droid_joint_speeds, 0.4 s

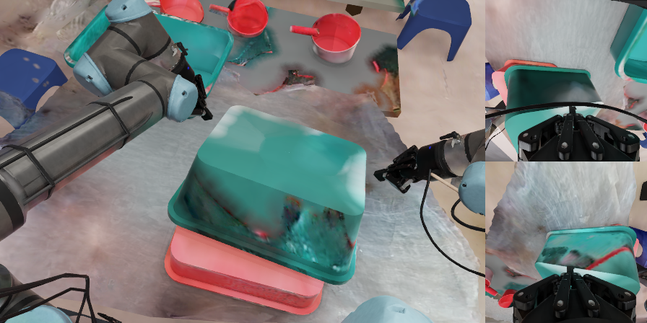R joints 63 -94 108 -99 -60 -100, 505 -272 264, 15 47 -87, -95 31 0, 1. L joints 74 -83 101 -120 -117 65, 550 165 268, 6 -50 -87, 99 11 0, 0. Camera -6 1 956, 55 6 -84, 24 -97 9

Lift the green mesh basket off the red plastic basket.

[-0.08, -0.03, 0.07, 0.00, -0.01, -0.09, 1.00, 0.05, -0.02, 0.08, -0.03, -0.01, 0.06, 1.00]
